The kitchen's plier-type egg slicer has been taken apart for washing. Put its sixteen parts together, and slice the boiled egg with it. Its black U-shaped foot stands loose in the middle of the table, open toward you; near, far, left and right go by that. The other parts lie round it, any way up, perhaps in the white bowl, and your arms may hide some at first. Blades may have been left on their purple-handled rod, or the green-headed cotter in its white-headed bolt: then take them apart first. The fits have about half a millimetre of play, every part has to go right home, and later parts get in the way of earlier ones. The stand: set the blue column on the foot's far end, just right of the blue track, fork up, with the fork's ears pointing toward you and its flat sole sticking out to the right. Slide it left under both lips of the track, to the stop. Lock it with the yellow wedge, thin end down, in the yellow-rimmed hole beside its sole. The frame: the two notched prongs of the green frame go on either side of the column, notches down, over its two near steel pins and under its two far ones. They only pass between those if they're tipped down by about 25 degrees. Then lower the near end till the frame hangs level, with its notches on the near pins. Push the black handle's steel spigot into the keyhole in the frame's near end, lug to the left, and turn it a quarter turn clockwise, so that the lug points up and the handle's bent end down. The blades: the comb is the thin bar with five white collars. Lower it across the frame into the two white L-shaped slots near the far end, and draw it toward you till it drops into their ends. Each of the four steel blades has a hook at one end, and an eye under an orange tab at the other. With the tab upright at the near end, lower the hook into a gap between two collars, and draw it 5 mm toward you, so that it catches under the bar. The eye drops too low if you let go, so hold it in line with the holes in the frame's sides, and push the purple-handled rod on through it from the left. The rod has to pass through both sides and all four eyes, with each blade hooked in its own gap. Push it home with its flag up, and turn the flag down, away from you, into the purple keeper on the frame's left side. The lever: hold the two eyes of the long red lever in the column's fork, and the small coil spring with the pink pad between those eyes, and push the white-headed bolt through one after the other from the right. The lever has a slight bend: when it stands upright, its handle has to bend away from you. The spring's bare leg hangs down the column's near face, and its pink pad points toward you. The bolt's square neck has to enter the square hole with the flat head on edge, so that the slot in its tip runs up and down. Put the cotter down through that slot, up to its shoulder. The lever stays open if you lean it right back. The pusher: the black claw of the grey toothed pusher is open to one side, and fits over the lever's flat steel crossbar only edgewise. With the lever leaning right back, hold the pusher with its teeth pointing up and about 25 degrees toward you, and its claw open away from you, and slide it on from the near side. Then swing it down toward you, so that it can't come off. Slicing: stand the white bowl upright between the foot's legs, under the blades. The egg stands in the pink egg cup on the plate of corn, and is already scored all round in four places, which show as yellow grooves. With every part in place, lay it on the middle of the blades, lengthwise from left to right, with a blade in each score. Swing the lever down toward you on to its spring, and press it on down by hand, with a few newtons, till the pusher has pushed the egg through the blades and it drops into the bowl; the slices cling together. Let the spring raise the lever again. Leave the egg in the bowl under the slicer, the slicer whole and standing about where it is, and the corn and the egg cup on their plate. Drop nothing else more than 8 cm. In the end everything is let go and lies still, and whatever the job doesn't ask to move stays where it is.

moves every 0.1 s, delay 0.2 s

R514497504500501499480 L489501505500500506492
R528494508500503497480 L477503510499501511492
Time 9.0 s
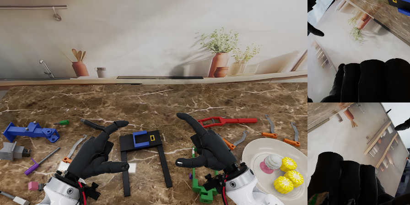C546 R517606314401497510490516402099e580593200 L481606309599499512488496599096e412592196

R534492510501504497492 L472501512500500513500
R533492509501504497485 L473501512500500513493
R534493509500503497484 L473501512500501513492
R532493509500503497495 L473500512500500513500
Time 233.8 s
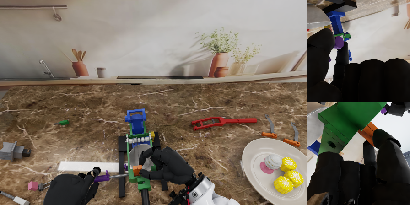C546 R490617303402487485515499401008e566598203 L459628298564558550490441580013e399582189

hold
L502500500
L504500501
L505500501
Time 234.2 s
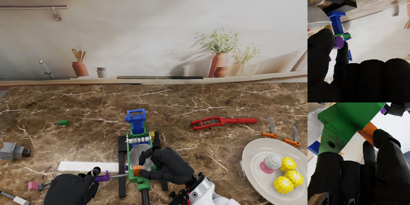C546 R490617303402487485515499401008e566598203 L459628298564558550490441580013e399582189

L505500501
L503500500
hold
hold
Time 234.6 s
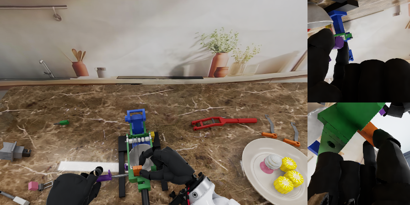C546 R490617303402487485515499401008e566598203 L461628299565558550490441580013e400582190

hold
R500500500499501500514
R500500500499501500510
R500500500500500500505
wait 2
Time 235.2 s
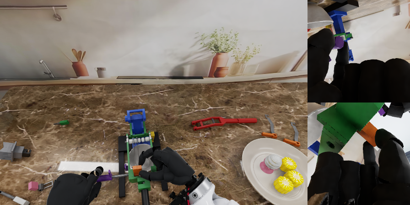C546 R490617303402487486514498401011e566598202 L461628299564558550490441580013e400583190

hold
R505501502500500500510
R511502502500500500510
R524491504500500500505
R534480506
R523485505
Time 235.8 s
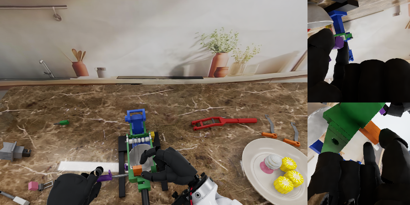C546 R493617303402486485515498401019e568597203 L461628299564558550490441580013e400583190

R507496502
hold
hold
hold
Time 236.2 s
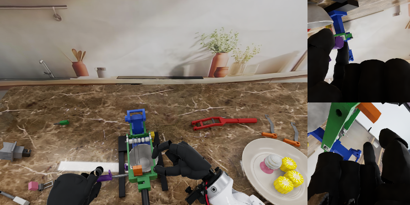C546 R500612304402486485515499401019e573596202 L461628299564558550490441580013e400583190

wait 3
R514503506499501493500
R527506512498503487500
R529503513500503488500
R527503512500503488500
R531506514498503486500
R527503513499503489500
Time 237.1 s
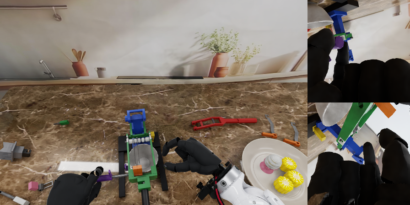C546 R508615308401501489511494401019e578594202 L461628299564558550490441580013e400583190

R527502513500503488500
R530504514499503486500
R527501513500503489500
R526502513500503488500
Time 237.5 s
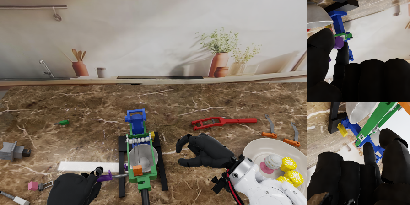C546 R519618312402519492506490401019e584592204 L461628299564558550490441580013e400583190

R530505515498503486500
R527501514499502489500
R527501514500503488500e516491510
R531504515499503485500
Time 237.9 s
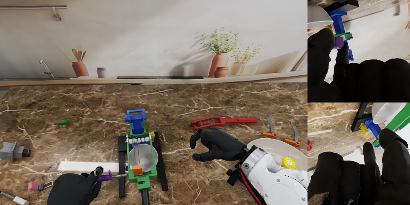C546 R530620317407536495500487401019e589589206 L461628299564558550490441580013e400583190

R525502512499502488500
R524502513499503489500
R530505514499503486500
R526503513499502488500
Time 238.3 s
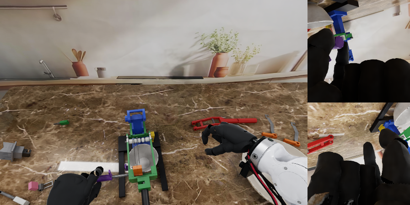C546 R541622322414551498494485401019e594586210 L461628299564558550490441580013e400583190

R526504513499503488500
R530505515499503486500
R526503513499503489500
R526503513499503489500
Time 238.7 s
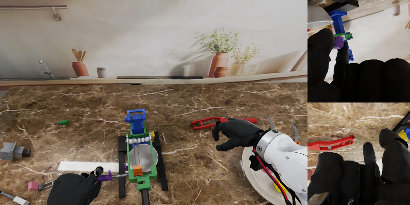C546 R552624326425567500487485402019e597583214 L461628299564558550490441580013e400583190

R530506514498503486500
R526503513499503488500
R525503513499503489500
R529505514498503486500
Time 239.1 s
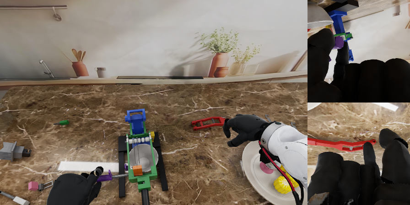C546 R563627331438579501480485403019e599581218 L461628299564558550490441580013e400583190

R526503513498502489500
R525503513499502489500
R531506515499503486500
R525504512499503488500
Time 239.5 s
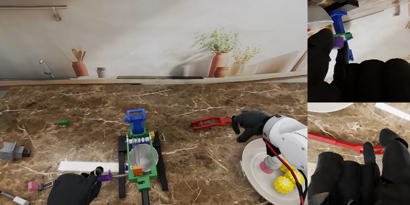C546 R573629336452588500474487404019e600579224 L461628299564558550490441580013e400583190

R526503513498503488500
R530505514498503486500
R525503513499503489500
R524504512499503489500
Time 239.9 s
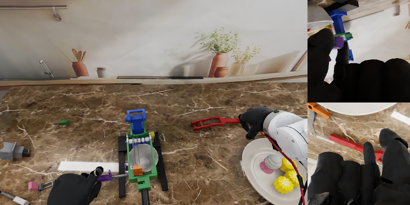C546 R584631341470595500468490406019e600578229 L461628299564558550490441580013e400583190

R529505515498503487500
R524505512498503489500
R524504512499503489500
R525505513499503488500e497493517
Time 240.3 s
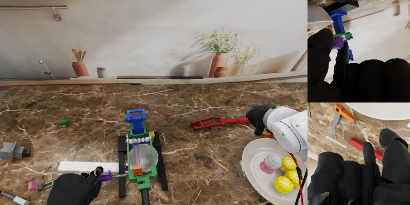C546 R595634345487599498463494407019e599576235 L461628299564558550490441580013e400583190

R524504512498503489500e496493517
R514501508499501494500
R511501506500501496500
R513502507500501494500
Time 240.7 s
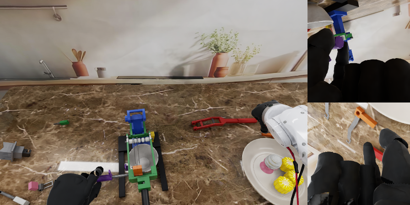C546 R604636349502600496459497409019e597575241 L461628299564558550490441580013e400583190

R513502507499501494500
R510501506499501496500
R508500505500501497500
R507500504500501497500
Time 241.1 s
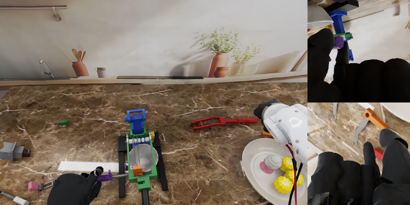C546 R609637351510599495458499409019e596574244 L461628299564558550490441580013e400583190

R507500504500501497500
R507500505500501497500
R507500505500501497500
R504499503
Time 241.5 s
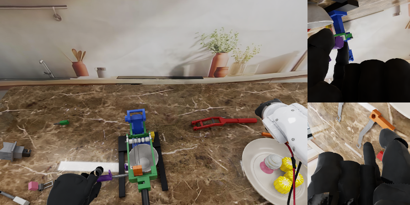C546 R611637352514599494456501410019e594574246 L461628299564558550490441580013e400583190

R502499502
R501498501
R501498501
R501498501
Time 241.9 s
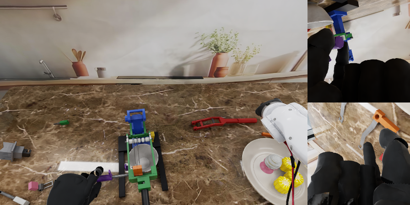C546 R613638353516599494456502410019e593574247 L461628299564558550490441580013e400583190

R501499501
hold
R501499501
R501499501
R501499501
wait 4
R500507500499500499500
R500512500
R499514499
R501508499
R500507499499501499500
R500507500
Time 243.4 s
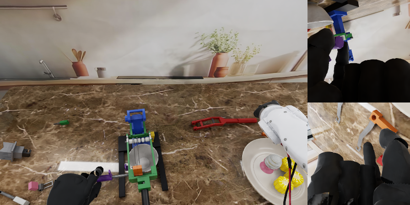C546 R613641353517598493456501410019e592575248 L461628299564558550490441580013e400583190

R499508500
R501507499500500499500
R500508499
R499508499
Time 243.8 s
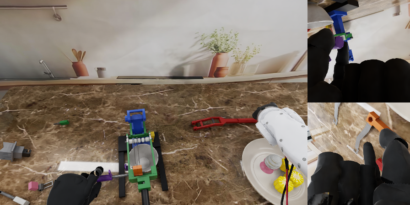C546 R613644353518598493455501411019e590575249 L461628299564558550490441580013e400583190

R500505499
hold
hold
hold
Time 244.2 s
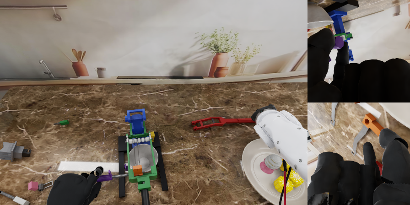C546 R613646353518598492455502411019e589576250 L461628299564558550490441580013e400583190

R499503500499500499500
R499506500
R499505500
R501505499
R500506499
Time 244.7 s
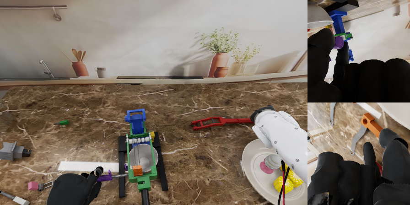C546 R612648353519598492455501411019e588576251 L461628299564558550490441580013e400583190

R500505499
R500505500
R500506500
R500506499
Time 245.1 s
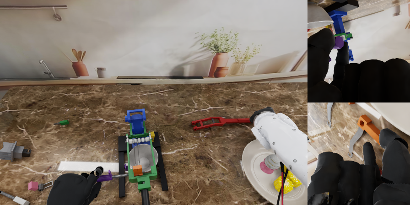C546 R613650353519598492455501411019e587576251 L461628299564558550490441580013e400583190

R500506499
R501503500
hold
hold
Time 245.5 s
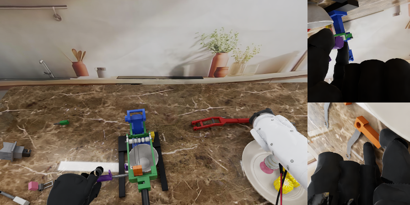C546 R613652353519598492455501411019e586576252 L461628299564558550490441580013e400583190

hold
R499502500500500500491
R498503500500500501491
R498503500500500501485
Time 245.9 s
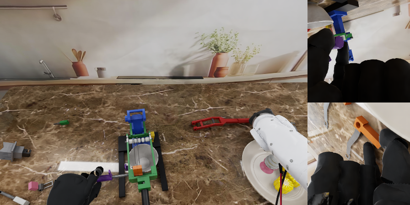C546 R613652353519598492455501411019e585576252 L461628299564558550490441580013e400583190

R499502500500501500489
R499501500500501500495
R499501500500500500495
R500501499500500500495
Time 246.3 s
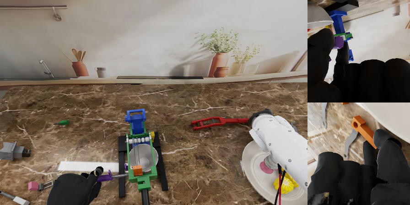C546 R612653353519598492455501411009e585576252 L461628299564558550490441580013e400583190

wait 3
R499486500
R500472501
R492460501501498503495
R484458497501497506495
R473457491501496510495
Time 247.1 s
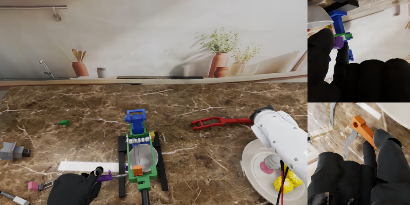C546 R612646353519598491455501411009e589575250 L461628299564558550490441580013e400583190

R466459487502496513495
R461461485502495514495
R459464484501494515495
R463473485501495514495
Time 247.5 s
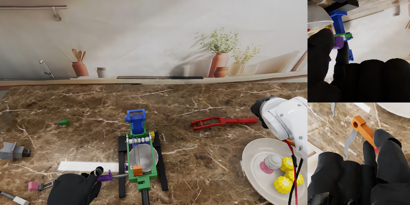C546 R600629349504600493459495409009e598574242 L461628299564558550490441580013e400583190

R468482486501496512495
R470487486501496511495
R483492492501498506495
R483493492500498507495
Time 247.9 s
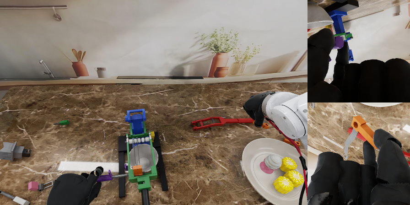C546 R585620343484599494467489406009e602573236 L461628299564558550490441580013e400583190

R474492488499498511495e505498493
R469490486500497512495e505499491
R469490486501497511495
R468491486500497512495
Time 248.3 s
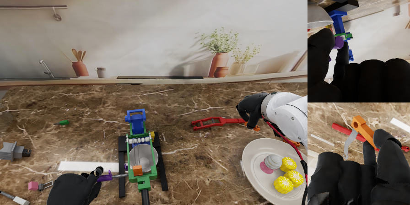C546 R575616339471596493472485405009e603573233 L461628299564558550490441580013e400583190

R468490487500497513495
R468490487500497513495
R468491486500497512495
R468491486500497512495
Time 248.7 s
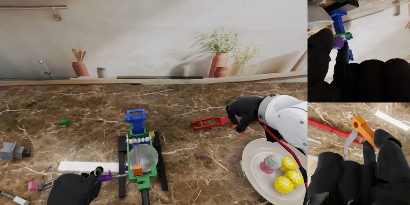C546 R562613333455589491479480404009e603575229 L461628299564558550490441580013e400583190

R468490486500497513495
R468490486500498513495
R468491487500498513495
R467491486500497513495
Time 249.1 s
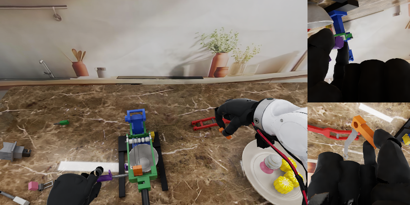C546 R549609328441580489487477404009e601578226 L461628299564558550490441580013e400583190

R468491486500498513495
R467491486499498513495
R467491486499498512495e494506494
R467490486500498512495e494506494
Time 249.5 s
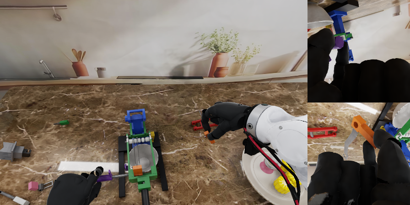C546 R536605322427567487495475403009e598581223 L461628299564558550490441580013e400583190

R467491485499498512495
R480496490499498508495
R479498491499498508495
R472499488499499511495
